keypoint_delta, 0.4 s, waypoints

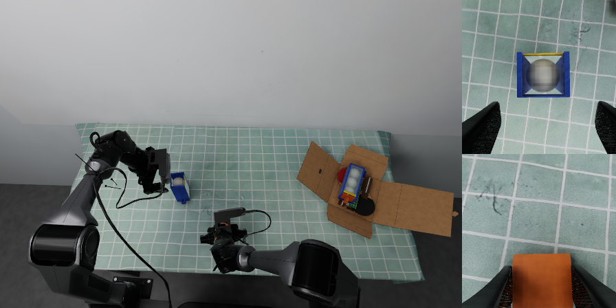R -26 886 215, -7 86 50, 99 0 15, 45. L -208 745 339, 38 92 5, 12 0 -99, 78. Camera 911, 0 87 50, 100 0 0

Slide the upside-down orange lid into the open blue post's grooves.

R502489500542501506452502492 L502495498495505505491498514
